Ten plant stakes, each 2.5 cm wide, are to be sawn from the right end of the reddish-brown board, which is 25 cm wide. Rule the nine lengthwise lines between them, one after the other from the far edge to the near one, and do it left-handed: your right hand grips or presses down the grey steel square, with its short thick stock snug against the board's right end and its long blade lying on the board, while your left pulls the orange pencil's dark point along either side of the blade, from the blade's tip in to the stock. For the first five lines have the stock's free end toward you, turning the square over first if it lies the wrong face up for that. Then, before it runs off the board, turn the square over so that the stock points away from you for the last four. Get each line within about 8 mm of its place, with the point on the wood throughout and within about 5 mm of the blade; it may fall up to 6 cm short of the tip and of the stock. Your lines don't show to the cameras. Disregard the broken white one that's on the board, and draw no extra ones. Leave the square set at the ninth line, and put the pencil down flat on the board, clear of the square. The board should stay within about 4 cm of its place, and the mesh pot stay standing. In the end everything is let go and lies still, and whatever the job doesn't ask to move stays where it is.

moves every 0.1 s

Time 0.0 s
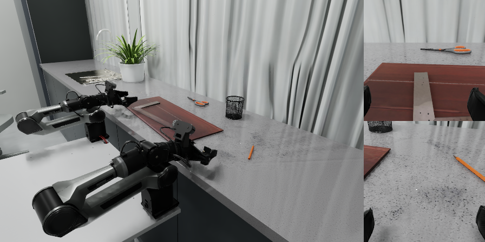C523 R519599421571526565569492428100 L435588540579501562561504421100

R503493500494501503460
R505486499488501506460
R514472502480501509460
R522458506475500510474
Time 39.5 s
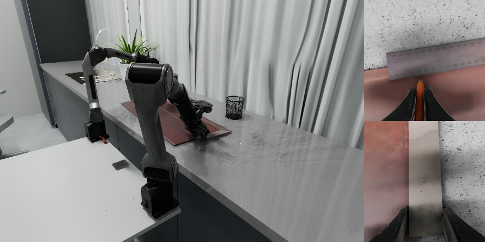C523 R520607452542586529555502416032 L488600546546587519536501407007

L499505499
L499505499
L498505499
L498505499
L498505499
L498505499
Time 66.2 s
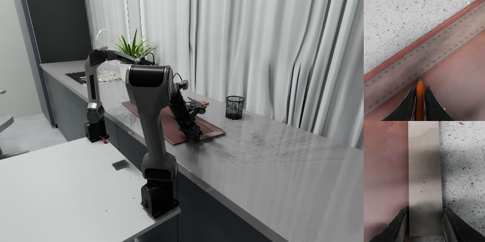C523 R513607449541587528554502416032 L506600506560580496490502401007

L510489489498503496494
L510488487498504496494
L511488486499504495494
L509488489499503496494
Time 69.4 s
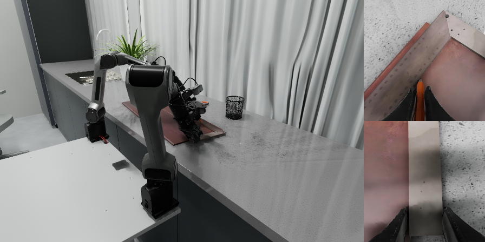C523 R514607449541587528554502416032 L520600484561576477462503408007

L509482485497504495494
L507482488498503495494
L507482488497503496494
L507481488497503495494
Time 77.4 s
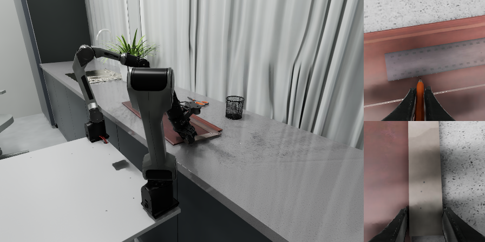C523 R508606446539588527554502416032 L478600541546587518535501406007

L506497495501502500494
L507498491500503499494
L508498489500504499494
L506498492500503499494
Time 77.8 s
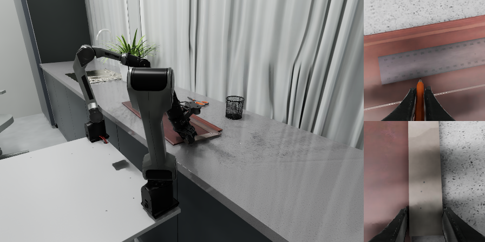C523 R508606446539588527554502416032 L479600539547587517533501406007

L507498491500503499494
L507498490500504499494
L508498487500505499494
L509498487501505499494
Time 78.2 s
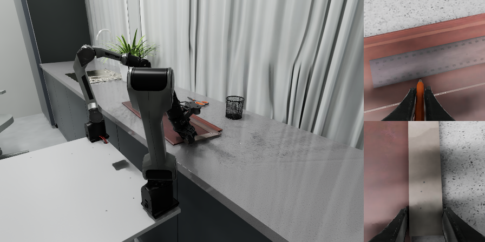C523 R508606446539588527554502416032 L481600536548586516529501404007

L507498489500503499494
L507497490500503499494
L507497490500503498494
L508497488500504498494
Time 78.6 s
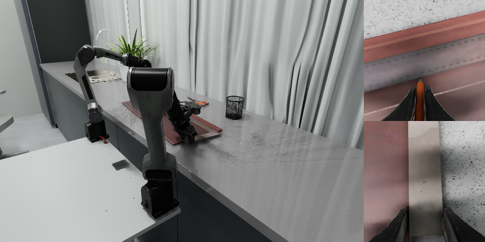C523 R508606446539588527554502416032 L482600534549586514526501403007

L509497487500504498494
L507497490501503499494
L507497490501504499494
L507497489500504498494
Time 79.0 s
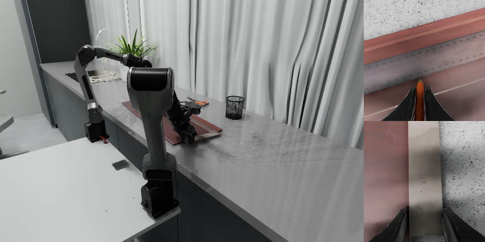C523 R508606446539588527554502416032 L484600531551585512523501403007

L508497488500504498494
L508497487501505498494
L506497490501504499494
L507497491501504499494
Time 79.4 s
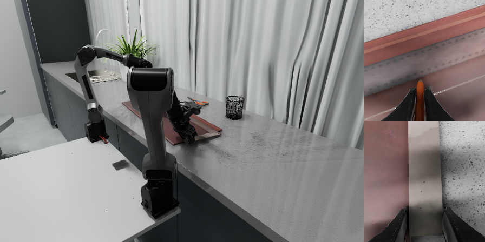C523 R508606446539588527554502416032 L486600528552585511519501402007

L507497490500504498494
L508496488500505498494
L509496487500505498494
L507496489500504498494
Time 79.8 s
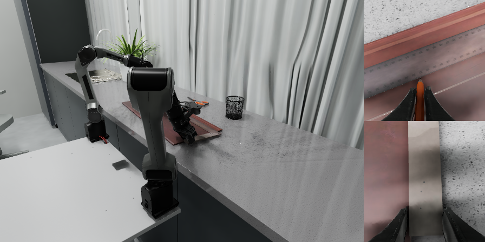C523 R508606446539588527554502416032 L487600525553584509515501401007

L507496489501503498494
L508496488501504498494
L509496487500504498494
L509496488500504498494
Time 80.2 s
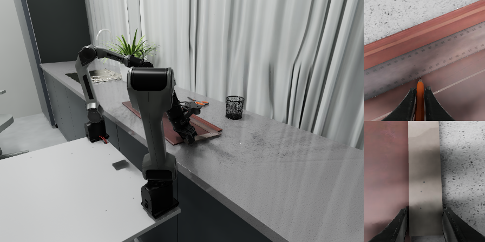C523 R508606446539588527554502416032 L489600522554584507512501401007

L507496491500503498494
L507496490501504498494
L508496488500504498494
L509496487500505498494
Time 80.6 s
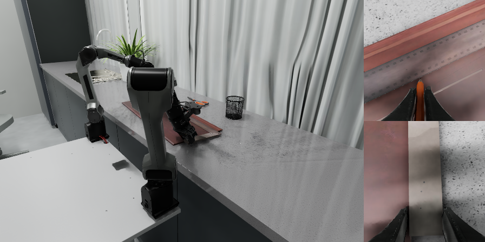C523 R508606446539588527554502416032 L491600520555583505509501400007

L509495486500505498494
L507495489500504498494
L508495488500504498494
L508495488500504498494
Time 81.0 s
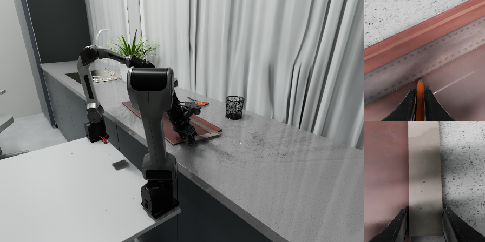C523 R508606446539588527554502416032 L493600517556583503505501400007

L509495486500505497494
L509495486500505497494
L507495489500504497494
L507495489500504498494
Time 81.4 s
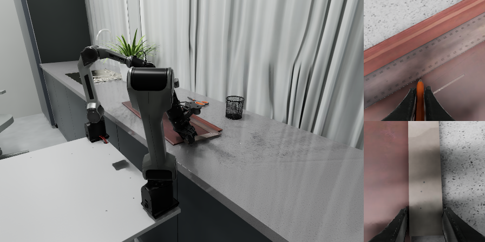C523 R508606446539588527554502416032 L494600514557582501501501400007

L508495488500504498494
L509495486500504497494
L509494485500505497494
L507495488500504498494
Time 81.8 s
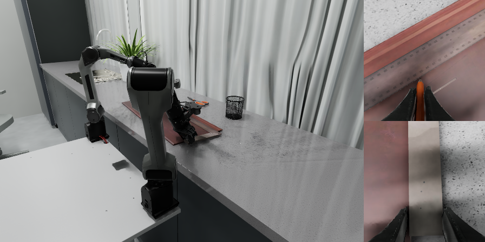C523 R508606446539588527554502416032 L496600511557582499497501400007

L507494489500504498494
L508494488500504498494
L509494486500505497494
L509494485500505497494
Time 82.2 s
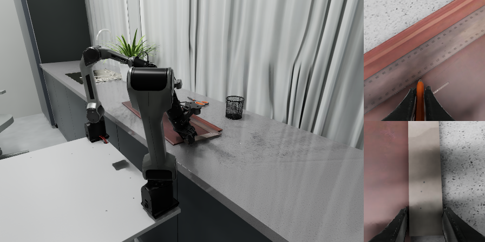C523 R508606446539588527554502416032 L498600509558582497493501400007

L507494488499504497494
L508494488499503497494
L508494487499504497494
L509493485500504497494
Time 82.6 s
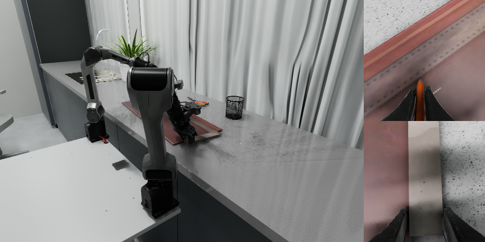C523 R508606446539588527554502416032 L499600506559581495490501401007

L509493484500505497494
L507494488500504497494
L507493489500504497494
L508493488499504497494
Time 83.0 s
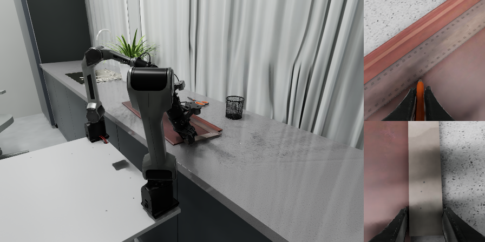C523 R508606446539588527554502416032 L501600503559580493486502401007

L509493485499504497494
L509492484499505497494
L507493487500504497494
L507493488500504497494
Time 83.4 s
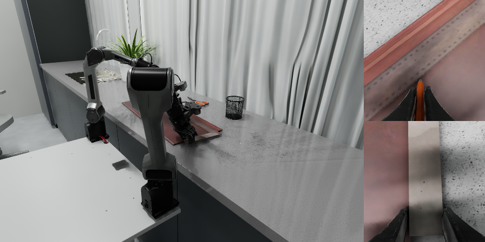C523 R508606446539588527554502416032 L503600500560580491482501402007

L507492487499504497494
L508492486499504497494
L509492484499505497494
L507492487499504497494
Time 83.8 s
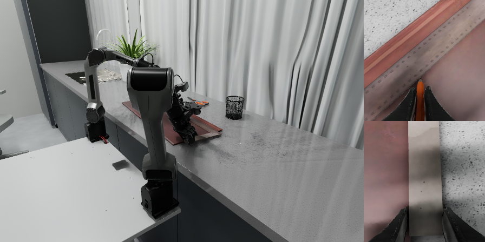C523 R508606446539588527554502416032 L505600497560579488479501402007

L507492487499504497494
L507492487499504497494
L508491485499504497494
L509491484499505497494
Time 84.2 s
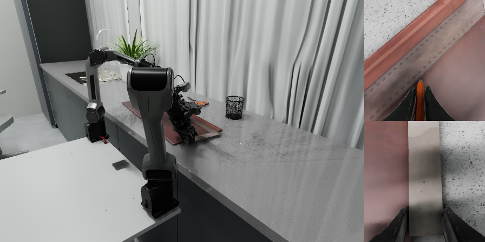C523 R508606446539588527554502416032 L507600495560579486475501403007

L507491487499503497494
L506491487499504496494
L507491487499504496494
L508491485499505496494
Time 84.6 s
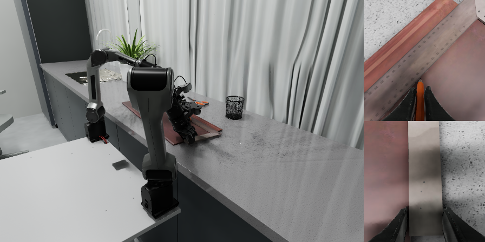C523 R508606446539588527554502416032 L508600492560578483472501404007

L508490484499505497494
L506490487499503497494
L506490487499503497494
L506490486499504497494
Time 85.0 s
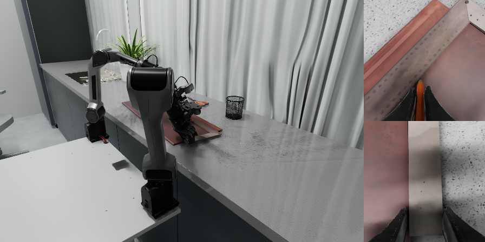C523 R508606446539588527554502416032 L510600489560578481469501405007

L508490485499504496494
L508489484499505496494
L506489487499503497494
L506490487499503497494
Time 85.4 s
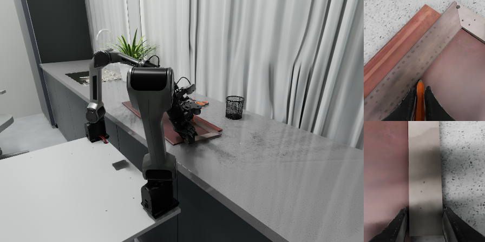C523 R508607446539588527554502416032 L512600486560577479465502406007

L506489486498504497494
L507489485498505496494
L508489484499505496494
L506489487499504497494
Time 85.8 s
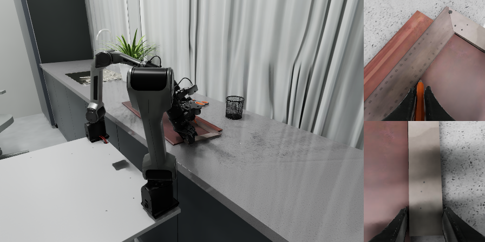C523 R508607446539588527554502416032 L514600483560576476461502408007

L506488487499503497494
L506488487498504497494
L507488485498504496494
L507487484498505496494
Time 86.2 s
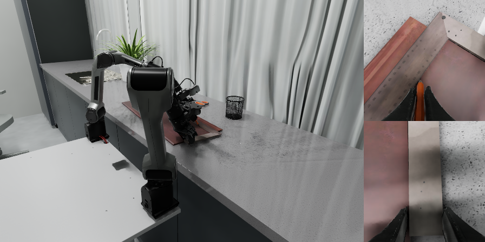C523 R508607446539588527554502416032 L516600481560576474458501409007

L505488487499503497494
L505487487499503497494
L506487486498504496494
L505487488498503496494
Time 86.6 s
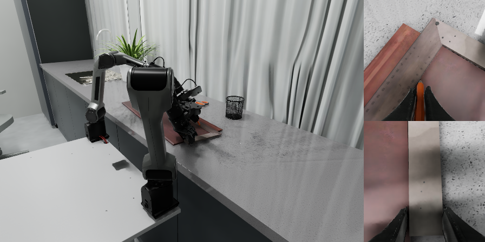C523 R508607446539588527554502416032 L518600478560575472455502410007

L504484490498503496494
L505480492499502495494
L505476493498501495494
L505474494498501494494
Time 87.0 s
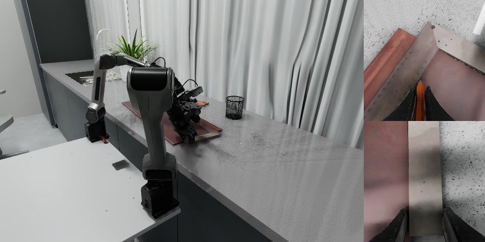C523 R508607446539588527554502416032 L519600476559575470454502411007

L504475495498500494494
L504475496498500494494
L504476496498500494494
L503475496498500494494
L503475497498500494494
L503475497498500494494
L503478497499500495494
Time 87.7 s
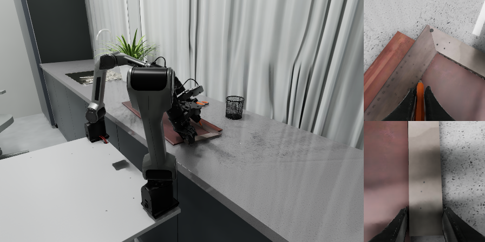C523 R508607446539588527554502416032 L519598476560574470453502412007

L502481498499500495494
L500487499499500497494
L500495500
hold
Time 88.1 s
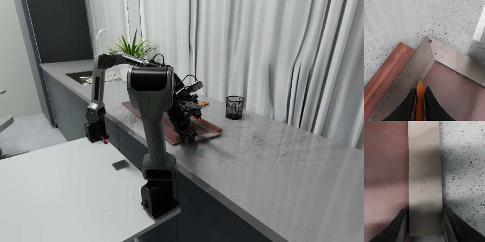C523 R508607446539588527554502416032 L520594475563571469453503412007

hold
hold
R501498499501500500490 L489502514500494502494
R502496498503501501490 L477502528500489504494
R503496498 L460504550500481507494
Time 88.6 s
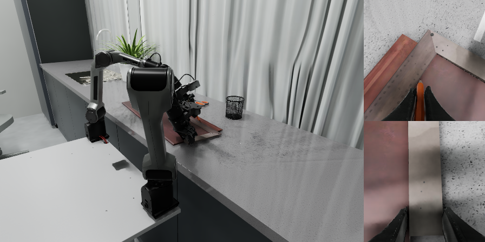C523 R508606446539588527554501416032 L515594479563573472459501409007

R502497498 L450505566501475508494
R496497496 L444507575501472509494
R491497492502502501490 L442509575501471510494
R487497489502503501490 L440511575501471512494
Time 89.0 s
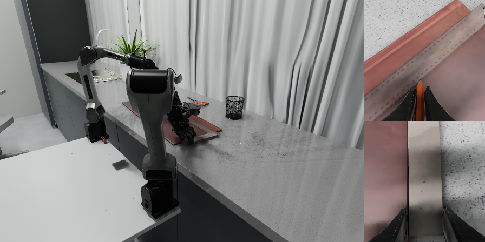C523 R506607444538588527556501417032 L497591502564576491488499401007

R485497488502503501490 L439513575501471513494
R491497492503504500490 L440516574501472513494
R497497497503504500490 L441519572501473514494
R501499500502504499490 L451526564500476513494
